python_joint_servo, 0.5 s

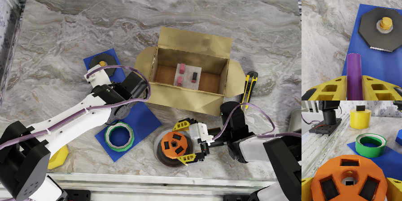R joints 22 97 19 36 -74 -40, 175 -62 79, -16 97 -19, 99 16 -1, 78. L joints -41 98 63 -43 -43 -71, 333 183 103, 55 44 -71, 62 -79 -1, 15. Camera -3 -5 935, 35 3 -94, 4 -100 -2
right.servo_j([0.379, 1.694, 0.336, 0.631, -1.284, -0.704])
right.gripper.move(0.078)
left.servo_j([-0.707, 1.716, 1.107, -0.742, -0.754, -1.244])
left.gripper.move(0.015)

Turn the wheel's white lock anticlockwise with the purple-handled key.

right.gripper.move(0.037)
left.servo_j([-0.707, 1.674, 1.237, -0.955, -0.751, -1.251])
left.gripper.move(0.000)
